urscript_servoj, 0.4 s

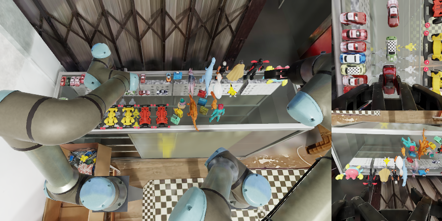R joints 45 -126 110 -96 -71 -41, 379 -368 436, 48 0 -88, -1 100 -1, 87. L joints 78 -69 110 -131 -90 -100, 564 318 55, 0 0 -100, -100 3 0, 28. Camera -13 55 1033, 40 -2 -92, -2 -100 1
servoj([0.7894, -2.2022, 1.9179, -1.6751, -1.2305, -0.7159]) # right
rq_move(1) # right
servoj([1.3565, -1.2045, 1.9172, -2.2949, -1.5705, -1.7493]) # left
rq_move(174) # left

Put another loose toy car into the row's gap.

servoj([1.2888, -1.1430, 1.8220, -2.2626, -1.5717, -1.3864]) # left
rq_move(179) # left
